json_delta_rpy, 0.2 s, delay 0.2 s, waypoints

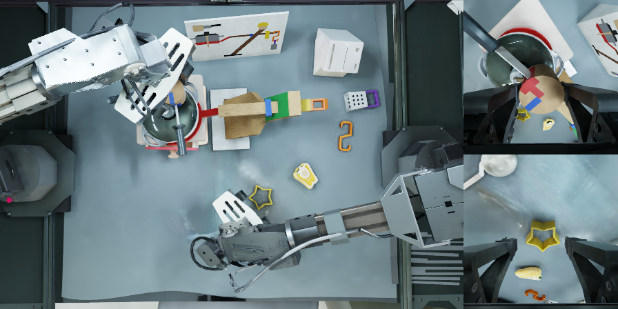R -89 -57 65, 16 -20 -97, 77 64 -1, 56. L 140 99 235, 2 -6 -100, 81 -59 6, 44. Camera 0 2 848, 5 -1 -100, -1 -100 1

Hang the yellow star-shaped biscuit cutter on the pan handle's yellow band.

{"right": {"position": {"x": 0.1, "y": -0.3, "z": 0.4}, "rotation": {"roll": -0.2, "pitch": -0.1, "yaw": 0.0}, "grip": 0.92}, "left": {"position": {"x": 0.0, "y": 2.0, "z": -4.0}, "rotation": {"roll": 0.0, "pitch": 0.9, "yaw": -0.4}, "grip": 0.00}}
